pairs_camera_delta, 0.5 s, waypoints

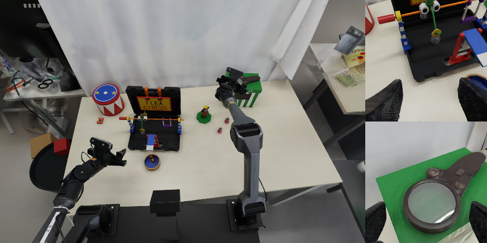R 284 -212 1039, 46 -36 81, 85 45 -29, 88. L -282 121 821, 25 -26 93, 95 27 -18, 60. Camera 950, 0 -54 -84

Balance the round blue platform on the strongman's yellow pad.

R: position x=-7 y=+4 z=-18 rotation rx=+0.4 ry=+0.6 rz=+0.5 grip=+1 | L: position x=+0 y=+0 z=+0 rotation rx=-0.1 ry=+0.0 rz=+0.0 grip=+1
